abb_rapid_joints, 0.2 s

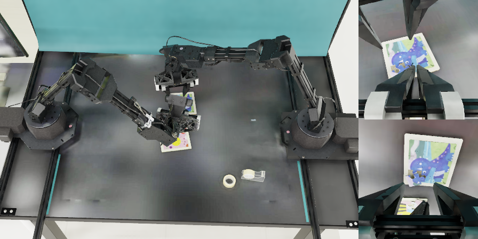R joints -16 33 -15 0 72 62, 132 11 74, 0 -1 -100, 22 -98 1, 42. L joints -14 39 5 -111 -73 48, 73 -12 57, 87 -19 -45, -20 -98 1, 0. Camera -773 -23 1254, 56 1 -83, 3 -100 0
T_ROB_R: MoveAbsJ [-16.4,32.9,-14.7,0.3,72.2,61.7], vmax, fine, tool0;
T_ROB_R: g_MoveTo 42.3;
T_ROB_L: MoveAbsJ [-14.0,39.0,5.5,-110.7,-72.6,47.5], vmax, fine, tool0;
T_ROB_L: g_MoveTo 0.0;

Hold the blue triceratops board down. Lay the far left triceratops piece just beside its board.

T_ROB_R: MoveAbsJ [-14.0,35.8,-13.8,0.1,69.6,52.5], vmax, fine, tool0;
T_ROB_R: g_MoveTo 41.4;
T_ROB_L: MoveAbsJ [-12.8,42.5,4.2,-109.9,-71.7,46.6], vmax, fine, tool0;
